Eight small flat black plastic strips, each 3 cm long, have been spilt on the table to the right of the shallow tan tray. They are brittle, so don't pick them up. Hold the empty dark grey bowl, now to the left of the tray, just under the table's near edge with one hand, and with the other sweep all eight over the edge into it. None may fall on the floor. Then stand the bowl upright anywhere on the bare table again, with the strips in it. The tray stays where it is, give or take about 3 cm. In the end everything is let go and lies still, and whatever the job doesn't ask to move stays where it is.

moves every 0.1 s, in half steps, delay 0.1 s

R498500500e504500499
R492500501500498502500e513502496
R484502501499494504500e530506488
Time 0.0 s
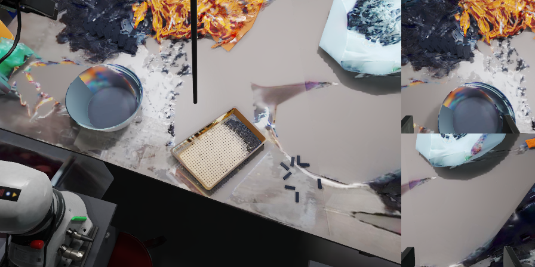C567 R631613308513588546597499475089e581564165 L420614365516588545596497473089e398564215

R472502501499492506500e552510483
R462504501497488509500e577514476
R453504498496486509500e599520474
R447506497496484511500e621526474
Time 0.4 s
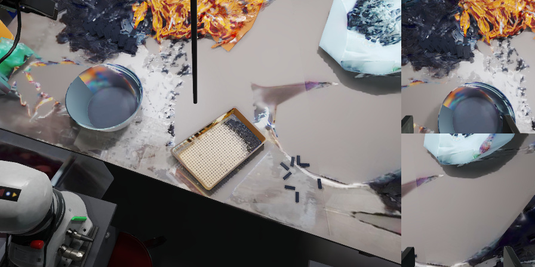C567 R627614309509589545598501479089e587565163 L420614365516588545596497473089e398564215

R440506496494482513500e639532479
R436510495493480516500e654536489
R434516496491478516500e669540502
R432522496486476515500e680544520
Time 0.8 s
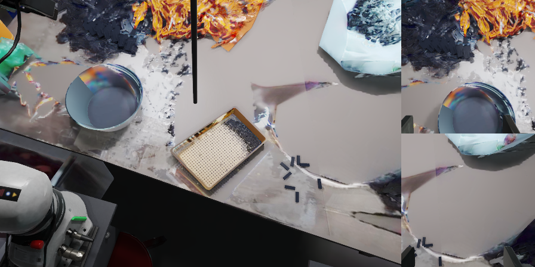C567 R618617309499591542599507489089e605568162 L420614365516588545596497473089e398564215

R431530498484476515500e688548541
R427540499482474513500e692552563
R425550499480474514500e692558585
R421560500478472512500e686562609
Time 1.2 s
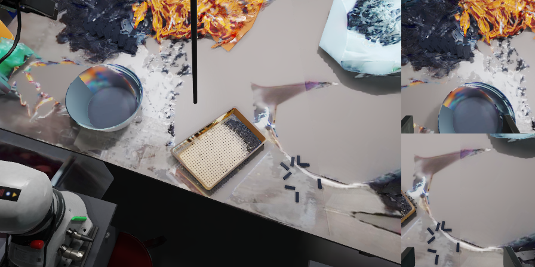C567 R607624309487593533599513501089e630573167 L420614365516588545596497473089e398564215

R418568498475472509500e678566631
R414576497474472505500e663570652
R412582495474472503500e646572669
R409590492473472499500e626574683
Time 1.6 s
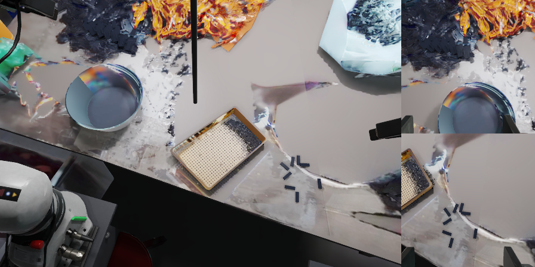C567 R594637308481596518598517514089e654580185 L420614365516588545596497473089e398564215

R408594488473472497500e604576693
R410598484474474492500e580578699
R411598479476474490500e558578699
R414598475477476488500e537578693
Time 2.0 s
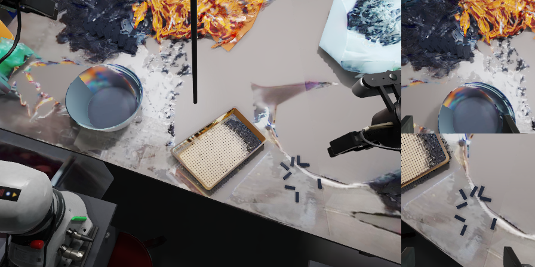C567 R579653305483598501595516527089e669588212 L420614365516588545596497473089e398564215

R420594472479476485500e519576684
R427590468483478485500e502572670
R434584469485480484500e491570654
R444576469487482486500e482564635
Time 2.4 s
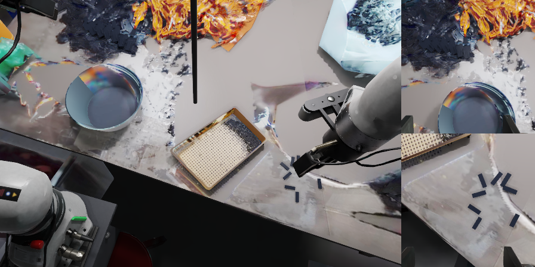C567 R567668299492599489592511538089e672595237 L420614365516588545596497473089e398564215

R452566472490484488500e478560616
R462556478492488489500e478554593
R473542485494492491500e482548572
R482528493497496494500e486540549
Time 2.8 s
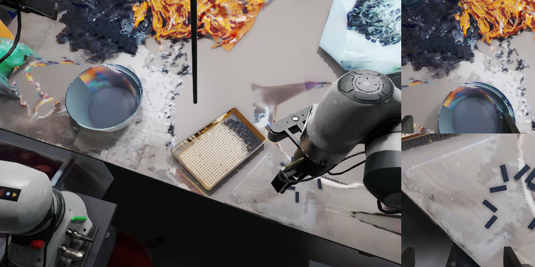C567 R559678293501599484588507547089e669600254 L420614365516588545596497473089e398564215

R490516502e495532527
R497508507
R500504510
R500504510
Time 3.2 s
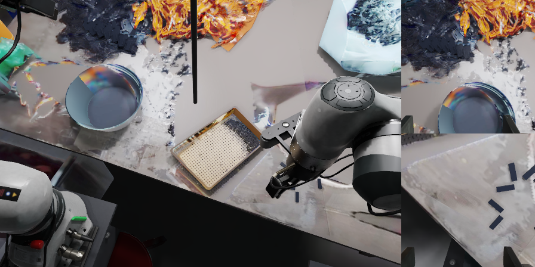C567 R558680292503599483587506549089e667602259 L420614365516588545596497473089e398564215

R500504510
R499504508
R499504508
R499504508
R499504508
R499504508
R497502507
R496502503
R496500501
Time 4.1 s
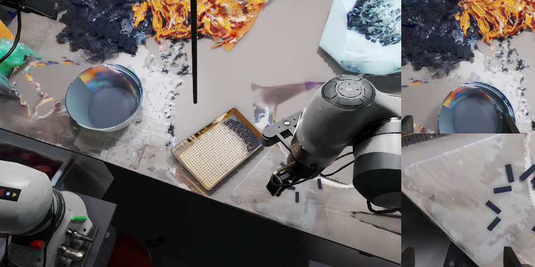C567 R558681293503599483588506548089e667604259 L420614365516588545596497473089e398564215

hold
L502500500e502500500
L508496499500500502500e510500498
L518494497501502506500e524502496
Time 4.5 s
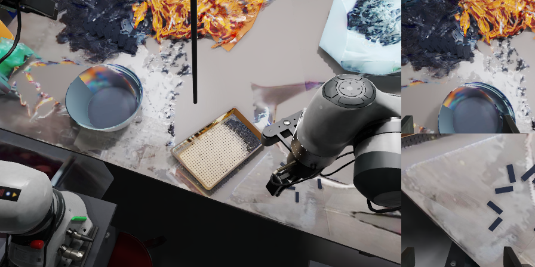C567 R558681292502598483588506547089e668605259 L420614365516588545596497473089e399564215

L531490494501502508500e539502493
L545488492502502512500e557504490
L555488490502504514500e573508487
L563490489503506518500e585512487
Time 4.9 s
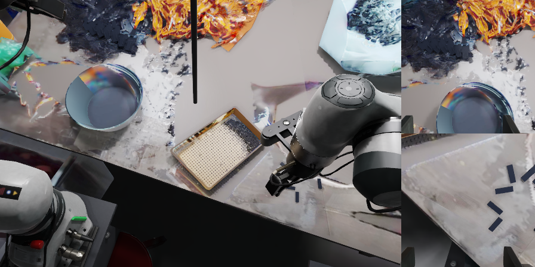C567 R557681293503598483588506547089e667605259 L425614364513588546596501472089e403564214

L571498487502506520500e595516487
L576510484500508522500e604522490
L582526481496508525500e612526492
L584546481493508528500e617532497
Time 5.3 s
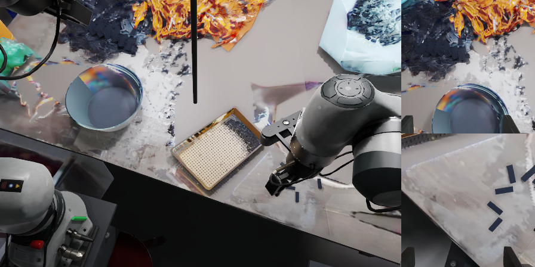C567 R557681293503598483588506548089e667605259 L436615363505588547595510470089e415566213

L584564481489508528500e620536501
L582582479487508529500e621542507
L573600479485508527500e620546511
L565616478483506528500e616552514
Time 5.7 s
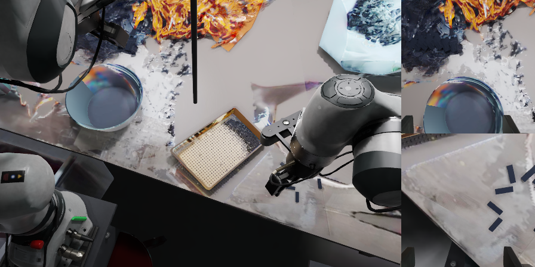C567 R557681293503598483588506547089e667605259 L449626360495590543591522466089e431570213

L555630476480506526500e613556516
L542638474478506526500e607558519
L530642472476504525500e600560523
L519642470476504523500e592560524
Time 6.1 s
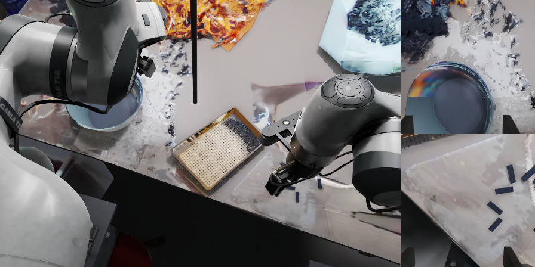C567 R557681293503598483588506547089e667605259 L457647356484593535587530461089e445576215

L511636470475502521500e583558524
L505626469477502516500e573556521
L499612470480500514500e562552519
L497594474482500511500e550546516
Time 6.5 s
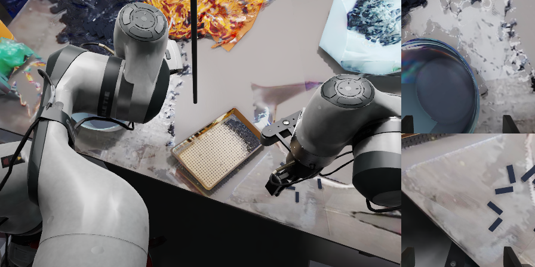C567 R557681293503598483588506547089e667605259 L458669351475594523584533457089e456582219

L496574478485502509500e541540513
L499550486489502506500e530534509
L503526493494502503500e521526504
L506512499
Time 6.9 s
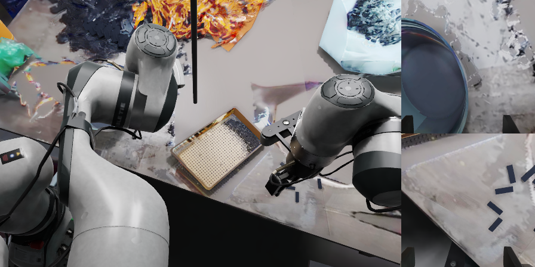C567 R557681293503598483588506547089e667605259 L457680347471594517583534455089e461585221

L506504501
L506502501
L506502501
L506502501
L506502501
L506502501
L504502501
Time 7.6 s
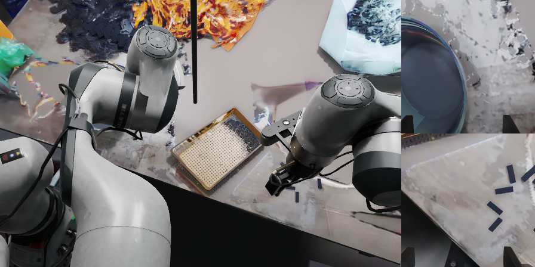C567 R557681293503598483588506547089e667605259 L457680347471594517582534454089e461586221

hold
hold
hold
hold
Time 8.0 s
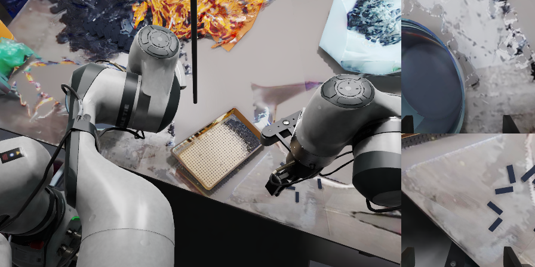C567 R557681293503598483588506547089e667605259 L457681347471594517582534454089e462588221

hold
hold
hold
R511516516504500501500 L496522501498500500483
R520532531507500503500 L489544506498500500483
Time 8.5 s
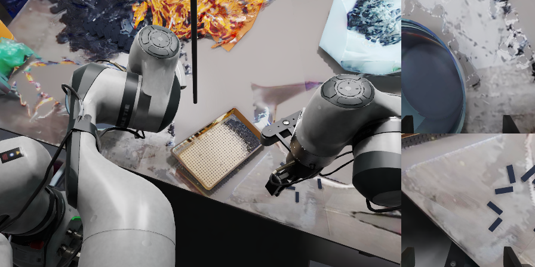C567 R558681293503599483588506548089e667605259 L457681347470594517582534454088e463589221

R531552547509500504500 L483560509500500500465
R536562554510498508500e517494458 L480566516502500500476
R532562555508498513500e517490458 L483560517502500500480
R535562557510498512500 L484554515502502498470
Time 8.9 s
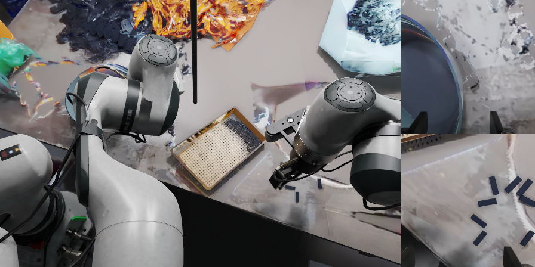C567 R562687299503599488588503547089e669606256 L455689348469594515582534454061e466591223

R537564560512496510500 L490550514502502498479
R533562559512496510500 L494546513502502498484
R529566558510496510500 L499532508502502498460
R527568558510496512500e507510482 L505518507501502496464
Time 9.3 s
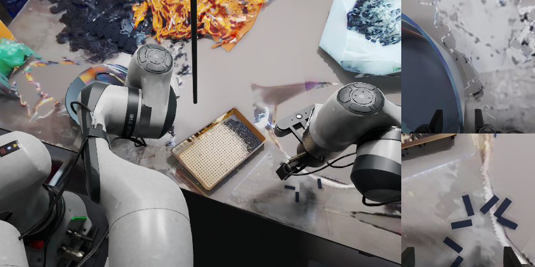C567 R569697308500600494589503546089e671606251 L452697349469594515582535454036e470593227

R519556547510496510500e504504489 L507504505503502495465
R512556532506496509500 L509500503503502495474
R506556521503496506500 L508500501503502495484
R498546513503494506500 L506500501502502498494
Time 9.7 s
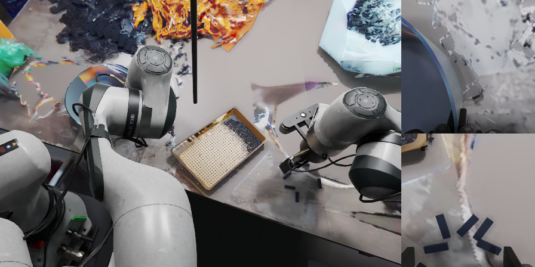C567 R573706314497600498589504546089e672608249 L452698350469594515582534454006e471593228

R492536510503494506500 L506500499502502498495
R487524508501494506500 L506480499502502498495
R485518507501496506500e493492518 L506460499502502498495
R483514509501496504500e493490518 L506440499
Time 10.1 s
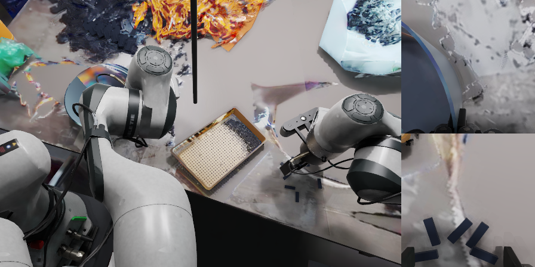C567 R574710314496600498588504546089e672609249 L452698350469594515582534454005e471593228

R485514509503496504500 L506428497
R487512508 L503430491
R489510506 L498446488
R489510506 L493454485e471480477
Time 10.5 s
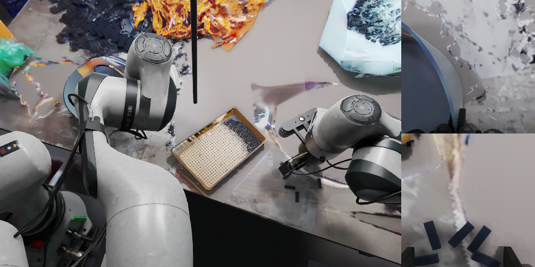C567 R574712315496600498588504547089e671609250 L454690352471594516582533454005e469591227

R489510506 L489460486e473484476
R489510506 L488460488
R489510506 L486460490
R489510506 L486462492
